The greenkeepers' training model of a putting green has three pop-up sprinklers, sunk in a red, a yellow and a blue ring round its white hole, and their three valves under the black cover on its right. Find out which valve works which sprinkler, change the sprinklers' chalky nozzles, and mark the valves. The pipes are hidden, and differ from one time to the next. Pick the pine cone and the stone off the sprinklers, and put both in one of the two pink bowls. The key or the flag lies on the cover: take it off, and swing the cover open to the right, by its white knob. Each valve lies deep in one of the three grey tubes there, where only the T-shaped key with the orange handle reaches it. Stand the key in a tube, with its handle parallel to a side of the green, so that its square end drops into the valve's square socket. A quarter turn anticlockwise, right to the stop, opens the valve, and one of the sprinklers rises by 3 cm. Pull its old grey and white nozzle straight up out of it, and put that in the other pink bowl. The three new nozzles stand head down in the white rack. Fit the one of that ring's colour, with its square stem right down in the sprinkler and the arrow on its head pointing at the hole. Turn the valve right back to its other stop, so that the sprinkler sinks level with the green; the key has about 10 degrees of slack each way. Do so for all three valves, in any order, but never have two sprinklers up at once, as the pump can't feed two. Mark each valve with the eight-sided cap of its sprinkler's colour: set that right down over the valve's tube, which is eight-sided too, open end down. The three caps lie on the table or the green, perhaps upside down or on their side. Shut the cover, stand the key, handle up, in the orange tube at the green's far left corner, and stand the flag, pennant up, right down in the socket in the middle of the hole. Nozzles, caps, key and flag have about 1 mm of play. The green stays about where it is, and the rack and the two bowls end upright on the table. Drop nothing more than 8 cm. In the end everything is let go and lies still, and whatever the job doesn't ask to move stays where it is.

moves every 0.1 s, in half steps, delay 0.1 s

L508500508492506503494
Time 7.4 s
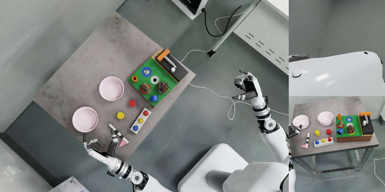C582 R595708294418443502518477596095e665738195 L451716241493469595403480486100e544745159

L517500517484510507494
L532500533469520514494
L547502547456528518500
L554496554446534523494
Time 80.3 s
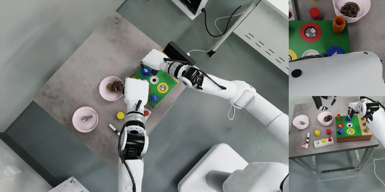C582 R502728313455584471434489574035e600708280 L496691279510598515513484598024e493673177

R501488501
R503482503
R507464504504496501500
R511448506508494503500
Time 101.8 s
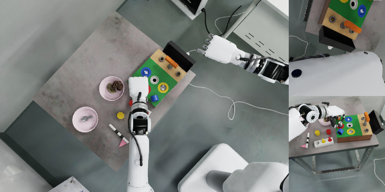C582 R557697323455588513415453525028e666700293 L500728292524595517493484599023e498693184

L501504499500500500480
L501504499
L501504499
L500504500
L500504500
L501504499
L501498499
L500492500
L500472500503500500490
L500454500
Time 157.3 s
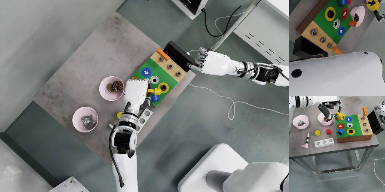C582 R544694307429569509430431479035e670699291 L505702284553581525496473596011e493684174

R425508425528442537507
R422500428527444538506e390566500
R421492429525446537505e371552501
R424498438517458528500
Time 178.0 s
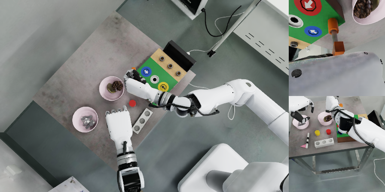C582 R489709302481574564402488484016e596700281 L481698258506591542483460590024e491680142

R500514500
R499512501
R500508503
hold
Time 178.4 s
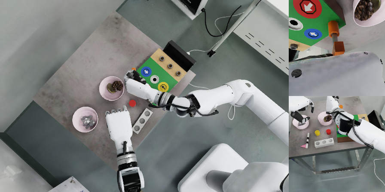C582 R489711302481574564402488485016e596701281 L481698258506591542483460590024e491680142

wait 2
R500500500500500500521
R500500500500500500521
R501498499500500500514
R501496499500500500505
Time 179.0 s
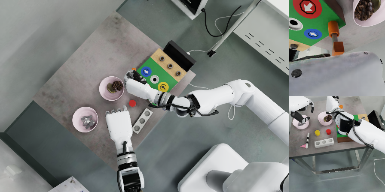C582 R489711302481574564402488484027e596701281 L481698258506591542483460590024e491680142

R500490497 L493500490500498503500
R500486494 L486500480501496504500
R499472482499496499500 L470502459501494507500
R497460469499494499500 L462504442503492511500
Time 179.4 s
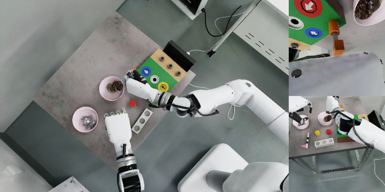C582 R489710302481575564402489485028e596700281 L479698255503590543482459589024e491679138

R494468449497484497509 L456506433503490514500
R492484429496474493509 L456506433501490513500
R490516414493464490514 L466504449501492510500
R489538404490458487512 L477504466500494508500
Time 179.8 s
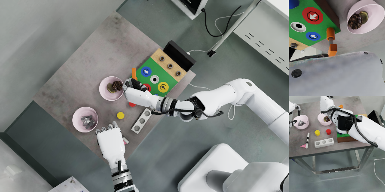C582 R487706290476578558405492471036e595698282 L470699243492589544481455587024e495677127

R492564404490458484513 L490504484
R492574407492458486509 L497500494
R496574419493464487507e503498503
R497570435493472487505e500492503
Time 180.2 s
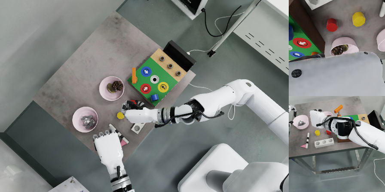C582 R485720269468584544418498443047e596700282 L468699240488589544481454587024e496675123

R494538463496482493505
R494526475497488497500
R497514486499494499500
R500506494e500492503
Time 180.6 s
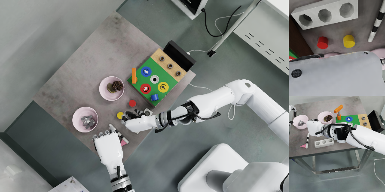C582 R484728261467587537426500433049e596699282 L468699240488589544481454587024e496675123

Re499490504
R499492501
R499494501
hold
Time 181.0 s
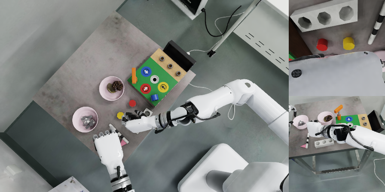C582 R485729261467587537426501433049e595698282 L468699240488589544481454587024e496675123

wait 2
R492504500
R484512499
R469526497
R458536494500502500500
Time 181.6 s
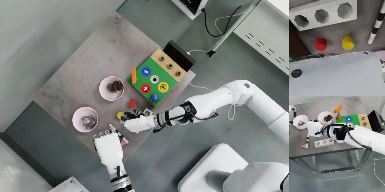C582 R482731261467587537426500433049e594698280 L468699240488589544481454587024e496675123

R455542494
R456544490e466498466
R469544494e476500473
R477536500
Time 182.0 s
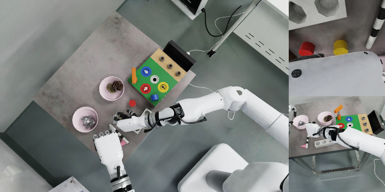C582 R474740262468587537425500434049e588699275 L468699240488589544481454587024e496675123

R487528501
R496522499
R497512497500502500460
R500508497500502500460
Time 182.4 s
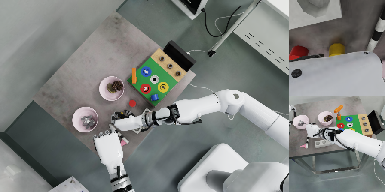C582 R471745262467587537425500434040e586700272 L468699240488589544481454587024e496675123

R500504497500500500473
R501504499500500500473
R501504499500500500473
R501504499
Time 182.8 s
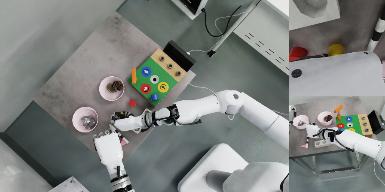C582 R471745262467587537424500435031e586700272 L468699240488589544481454587024e496675123

R501504499
R501504499
R501504499
R501504499
R501494499
R501486499
R503472500
R503460506
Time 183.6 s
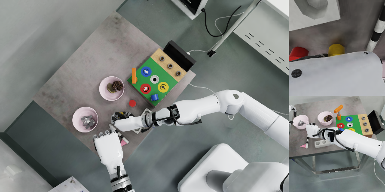C582 R472744262468587537424500434031e587700272 L468699240488589544481454587024e496675123

R516454524499506510490
R528456542496512516490
R551464574491520523490
R568464593490526527490
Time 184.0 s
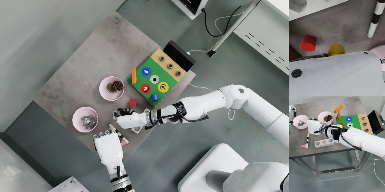C582 R475734267462585537422491439031e593701278 L468699240488589544481454587025e496675123

R580470609489528528490
R583472612489528528490
R586480612490528527490
R585482610490528527490
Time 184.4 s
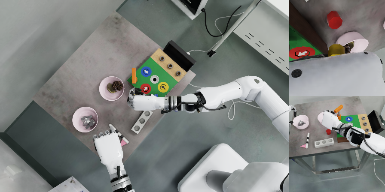C582 R489725287450578538416468456031e611707287 L468699240488589544481454587025e496675123

R585484608490534518490
R583486606490538507490
R579480599490548493490
R576478599489558480490e490488504
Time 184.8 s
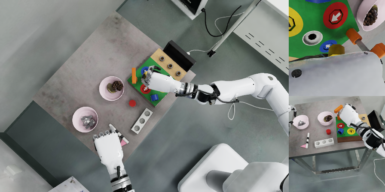C582 R506721309454576546411457482031e624710290 L468699240488589544481454587025e496675123

R556470576489562475490e445480496
R542480557487564470490
R518482530487562470490
R501486516489562472490
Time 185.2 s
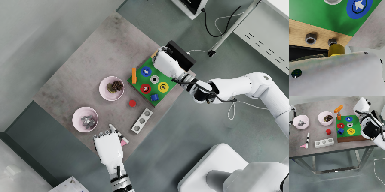C582 R521719327497586551408478532031e614706289 L468699240488589544481454587025e496675123

R484492496490552476490
R479498487490544482490
R482504487493528487490
R486508486497516492490
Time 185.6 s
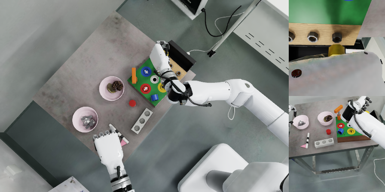C582 R522721330530587539424498565031e592697279 L468699240488589544481454587025e496675123

R492508492500506497490
R493508493
R497504497
hold
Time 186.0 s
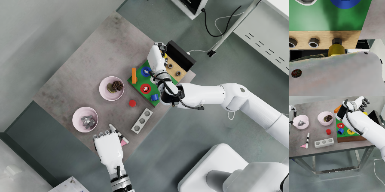C582 R521723329534587536427500569031e587695275 L468699240488589544481454587025e496675123

hold
hold
R497500500
R496504499499502501490
R499508499
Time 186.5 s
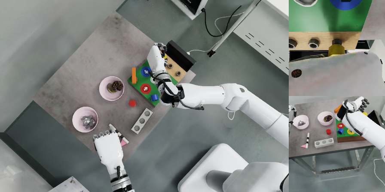C582 R521723328534587536427500569031e587695275 L468699240488589544481454587025e496675123

R499510499
R499512501
R500514500
R500512500
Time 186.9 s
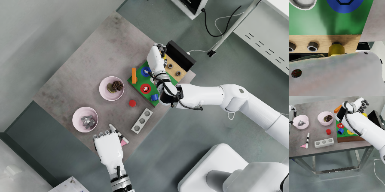C582 R520725328534587536428500569031e587696274 L468699240488589544481454587025e496675123

R500512500
R500514500e501494504
R500512500e501494504
hold
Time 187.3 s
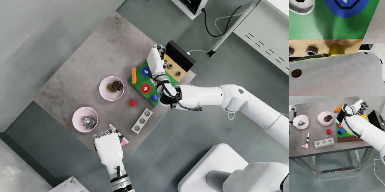C582 R520728328534587536428500569031e587696274 L468699240488589544481454587025e496675123

hold
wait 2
R500500500499500499522
R500498500499500499522
R500498500500500500515
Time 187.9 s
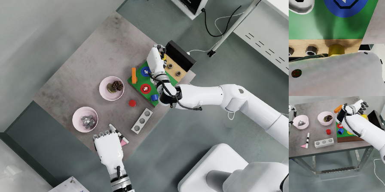C582 R520728328534587536428500569036e587696275 L468699240488589544481454587025e496675123

R499494499500500500506
R497488497
R496480496
R494466492
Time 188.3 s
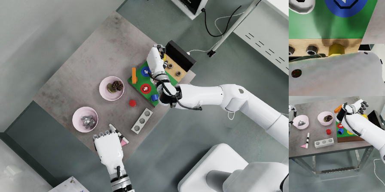C582 R520727328534587535428500569044e586695275 L468699240488589544481454587025e496675123

R492452489
R486452466497490503500
R483458443494482503500e513480521
R483470418489472503505e520488525
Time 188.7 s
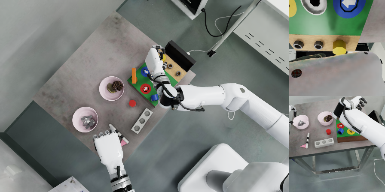C582 R518720322533588534425502566044e586692275 L468699240488589544481454587025e496675123

R479470402484466507505
R466488390482460507505
R459504385480458506500
R445518385477456506505
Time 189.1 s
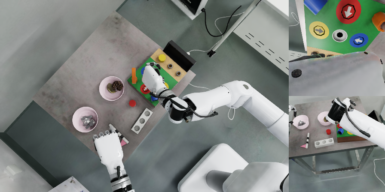C582 R512716301520593529410506544046e588691278 L468699240488589544481454587025e496675123

R432528387477454506500e490504487
R429542401477452506505e494504492
R428538422475450508500
R435550460473450507500
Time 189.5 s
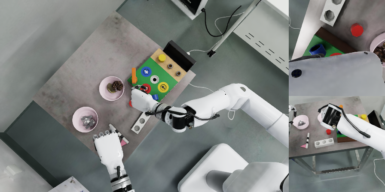C582 R497723279507598517401506508048e587693276 L468699240488589544481454587025e496675123

R442560490475452506500
R465552515482466501500
R480536525487478501500
R489514517493490501500
